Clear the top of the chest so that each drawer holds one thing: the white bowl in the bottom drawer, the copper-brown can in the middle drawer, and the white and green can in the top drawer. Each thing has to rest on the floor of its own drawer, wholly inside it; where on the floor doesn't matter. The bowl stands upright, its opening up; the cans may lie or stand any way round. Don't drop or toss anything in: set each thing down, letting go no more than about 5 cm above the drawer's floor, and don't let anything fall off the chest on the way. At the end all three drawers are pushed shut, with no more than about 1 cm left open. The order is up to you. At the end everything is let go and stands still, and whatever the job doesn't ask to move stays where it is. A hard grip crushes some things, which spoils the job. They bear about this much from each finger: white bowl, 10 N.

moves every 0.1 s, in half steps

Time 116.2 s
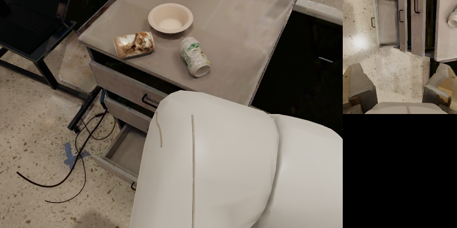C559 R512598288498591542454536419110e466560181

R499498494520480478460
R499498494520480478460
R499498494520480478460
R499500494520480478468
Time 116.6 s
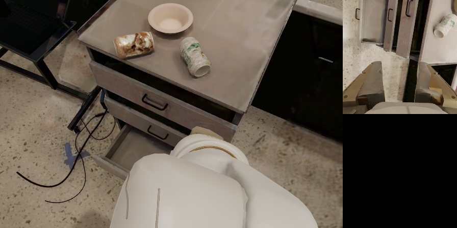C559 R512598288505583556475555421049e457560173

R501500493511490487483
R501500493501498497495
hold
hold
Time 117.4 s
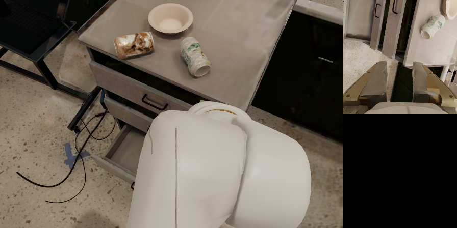C559 R518599309508579560481561423039e468561186

R504556792504488495500e633536724
R466576819505488497500e605552757
R460554696502490499500e552534661
R440560684504492498500e523540658
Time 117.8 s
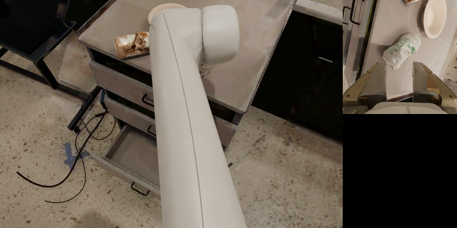C559 R515609360507577564488564424039e486569227

R430560721508498494500e509554688
R390586722503490496500e494562696
R422556634503494496500e485542621
R469522553e493516547
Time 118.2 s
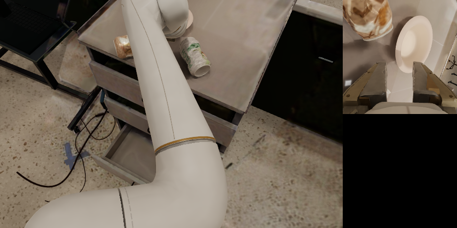C559 R501621394508574566492567426039e486578255

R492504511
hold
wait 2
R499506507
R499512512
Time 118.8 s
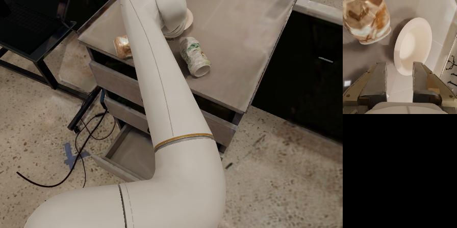C559 R500622395508574567492567426039e486578257

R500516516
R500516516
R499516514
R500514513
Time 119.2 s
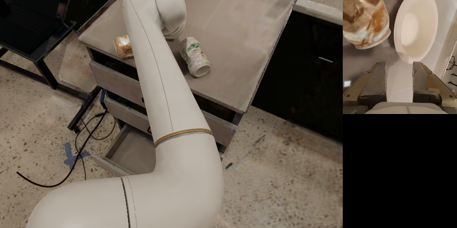C559 R500625398508574567492567426039e486580259

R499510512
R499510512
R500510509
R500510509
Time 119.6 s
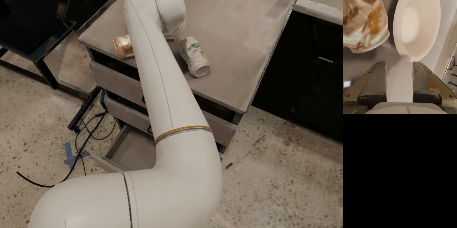C559 R500627400508574567492567426039e486581261

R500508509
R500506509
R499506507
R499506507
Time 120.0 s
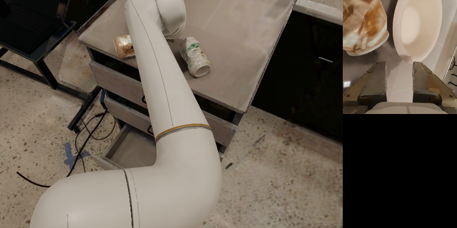C559 R500628401508574567492567426039e486582262

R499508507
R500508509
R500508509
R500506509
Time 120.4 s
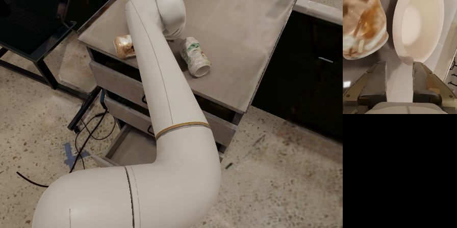C559 R500630403508574567492567426039e486583264

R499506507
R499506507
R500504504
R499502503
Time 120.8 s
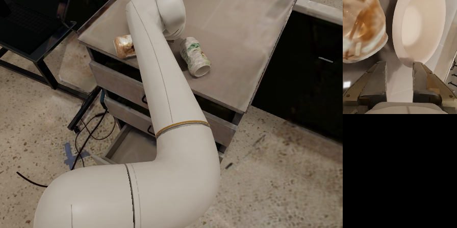C559 R500631403508574567492567426039e486583264

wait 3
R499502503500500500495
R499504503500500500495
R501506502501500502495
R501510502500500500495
